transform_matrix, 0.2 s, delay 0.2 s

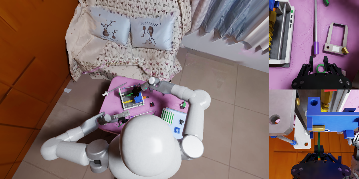R 447 44 167, -10 70 -71, -99 -13 2, 4. L 260 102 85, 16 -61 -77, -97 -24 0, 26. Camera 46 33 1262, 37 -1 -93, -7 -100 -2
right matrix: 0.082 -0.991 -0.103 0.447 -0.702 -0.131 0.700 0.044 -0.707 0.015 -0.707 0.167; gripper: 0.004
left matrix: 0.186 -0.970 0.155 0.260 -0.752 -0.242 -0.613 0.102 0.633 -0.003 -0.775 0.085; gripper: 0.026

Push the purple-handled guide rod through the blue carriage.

right matrix: 0.113 -0.986 -0.124 0.448 -0.692 -0.167 0.703 0.067 -0.713 0.006 -0.701 0.158; gripper: 0.000
left matrix: 0.183 -0.971 0.157 0.261 -0.752 -0.241 -0.613 0.102 0.633 -0.006 -0.774 0.086; gripper: 0.025
